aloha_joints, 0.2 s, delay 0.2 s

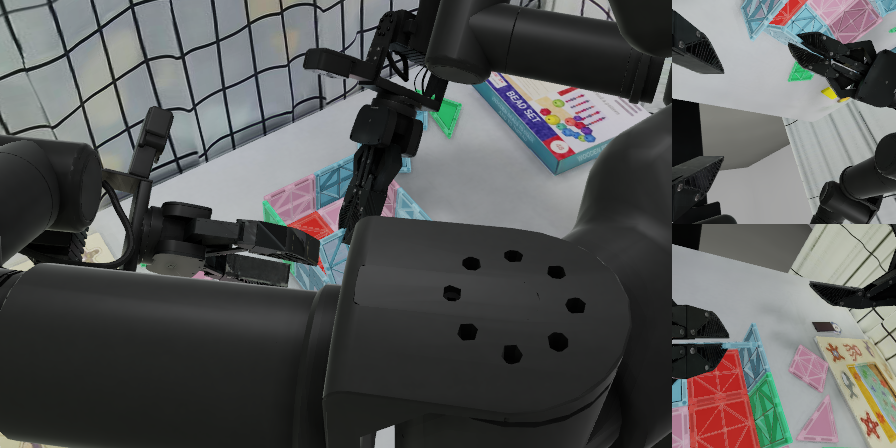R joints -47 -18 51 -68 -9 45 85, 412 9 80, -43 66 -62, 82 -1 -57, 6. L joints -92 46 -122 -83 88 38 -69, 336 118 183, -47 -79 -38, -48 -13 87, 87. Camera -108 381 872, 53 -36 -77, -56 -83 0
[-1.605, 0.808, -2.125, -1.455, 1.530, 0.664, -1.212, 0.80, -0.813, -0.318, 0.889, -1.178, -0.150, 0.792, 1.480, 0.06]

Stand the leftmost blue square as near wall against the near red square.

[-1.605, 0.808, -2.125, -1.455, 1.530, 0.664, -1.212, 0.81, -0.827, -0.289, 0.896, -1.105, -0.152, 0.776, 1.492, 0.00]
